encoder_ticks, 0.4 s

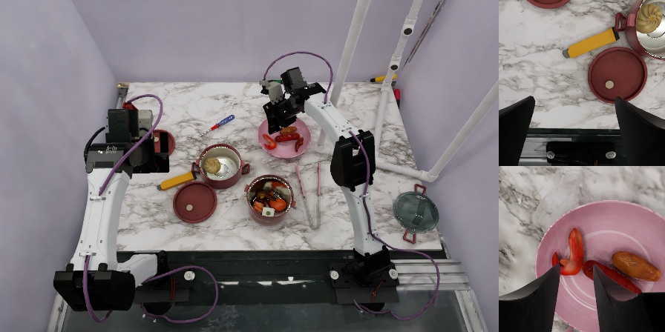R joints 20 140 129 -53 -21 -14, 494 -58 72, 26 48 -84, 67 -72 -20, 37. L joints -1 67 73 -62 -1 0, 259 310 225, 57 1 -82, 2 -100 0, 86. Camera -169 51 972, 49 -2 -87, -1 -100 1
2277,3637,3520,1446,1812,1891,37,2042,2805,2874,1345,2034,2047,86

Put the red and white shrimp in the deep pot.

2300,3664,3500,1477,1815,1842,31,2042,2805,2874,1345,2034,2047,86
